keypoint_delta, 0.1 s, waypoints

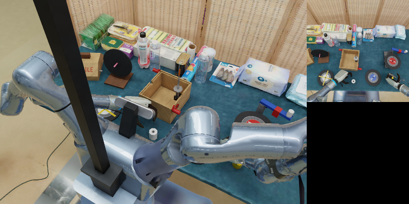R 350 865 517, 79 54 30, -62 69 37, 41, tips -20 93 121, -36 125 141, -40 79 99, -55 78 85, -68 79 71. L -23 897 658, 43 71 -56, 80 0 60, 51, tips -4 91 127, 12 130 149, 17 79 86, 33 80 75, 51 81 70. Camera 963, 0 76 65, 100 0 0

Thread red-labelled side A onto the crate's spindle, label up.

R497516490500463532516470516m500500500 L500501500506498504495499496t500501499i500499500
